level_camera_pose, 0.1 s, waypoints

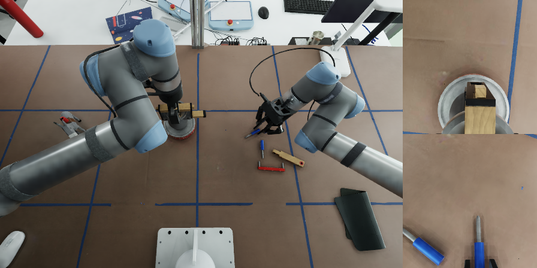R 250 678 274, -37 91 -21, -50 0 87, 26. L -90 559 298, 1 100 0, -10 0 100, 81. Camera 696, 1 94 35, 100 -1 0
R562670318463591479450500587026 L478640324501600500490500600081

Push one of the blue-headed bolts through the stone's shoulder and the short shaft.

R562670318463590479451500587000 L478640324500600500490500599040
